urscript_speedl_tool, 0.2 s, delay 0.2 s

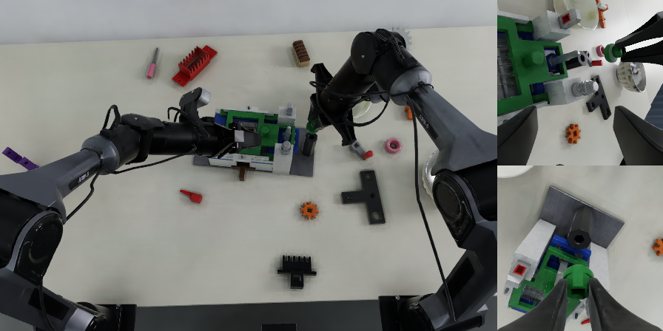R 123 670 385, -26 96 2, 30 11 -95, 17. L -24 667 341, 79 56 24, 61 -74 -29, 60. Camera 830, -2 92 40, 100 2 0

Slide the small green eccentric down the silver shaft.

speedl(in_tool([-0.038, -0.001, 0.038, -0.01, -0.05, 0.37]), a=5) # right
rq_move(255) # right
speedl(in_tool([0.000, 0.000, 0.000, 0.00, 0.00, 0.01]), a=5) # left
rq_move(102) # left
